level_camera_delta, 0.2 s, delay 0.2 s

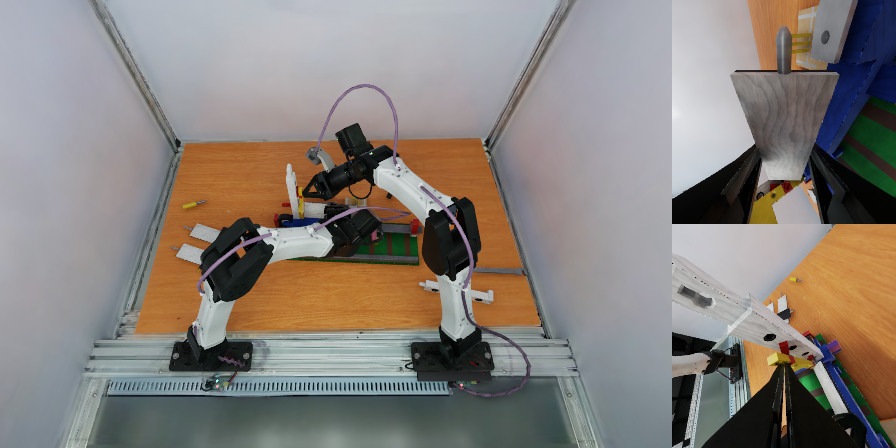R -74 740 548, -83 56 -3, 35 56 75, 0. L -12 836 548, -21 49 85, -6 86 -51, 45. Camera 944, 0 85 52, 100 0 0

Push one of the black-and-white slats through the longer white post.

R500500502501500499500 L500500500500500500489
